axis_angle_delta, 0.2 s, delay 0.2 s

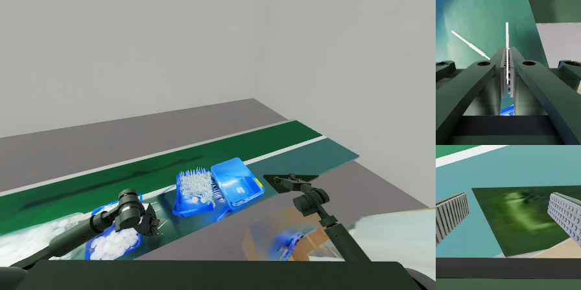R 675 -410 99, 76 1 -66, -2 -100 -4, 85. L 378 322 38, 0 0 -100, -100 2 0, 2. Base. Camera 108 0 835, 78 0 -63, 0 -100 0

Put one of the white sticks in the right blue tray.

right position: 0.0 0.0 0.0
left position: 0.6 -0.3 0.2; rotation: -0.86 -0.26 0.45 1.1; gripper: 0.0
base: 0.0 0.0 0.0
